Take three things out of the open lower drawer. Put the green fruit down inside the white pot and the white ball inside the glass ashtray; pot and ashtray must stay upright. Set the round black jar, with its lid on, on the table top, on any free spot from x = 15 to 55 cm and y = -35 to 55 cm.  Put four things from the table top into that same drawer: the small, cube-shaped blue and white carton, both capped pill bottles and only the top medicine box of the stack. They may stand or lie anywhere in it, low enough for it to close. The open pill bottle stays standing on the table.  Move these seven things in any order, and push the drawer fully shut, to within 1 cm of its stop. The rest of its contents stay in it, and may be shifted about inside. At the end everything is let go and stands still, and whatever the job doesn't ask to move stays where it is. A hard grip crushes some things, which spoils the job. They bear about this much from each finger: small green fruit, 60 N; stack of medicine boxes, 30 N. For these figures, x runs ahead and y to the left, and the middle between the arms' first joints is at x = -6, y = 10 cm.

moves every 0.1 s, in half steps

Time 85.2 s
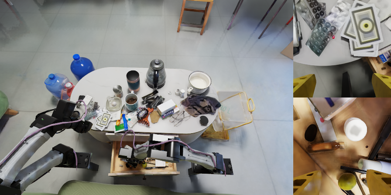C560 R479778286491600502554503584052 L413704324519591537589499455066

R525470482498560500500
R521470482500560500500
R519474484500560500500
R519478484500560500500
R523484486500560498500
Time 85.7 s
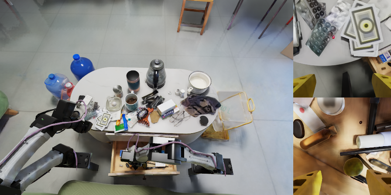C560 R485778282496600502580502560052 L413704324519591537589499455066

R523488488500562498500
R521494488500560500500
R523502488498560498500
R519510490498554498500
R513514491498548500500
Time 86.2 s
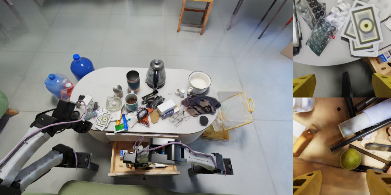C560 R489780280498600501595501530052 L413704324519591537589499455066

R515518491498540498500
R521522492498532496500
R525522492497526494500
R523520492500524496500
R522520494500522496500
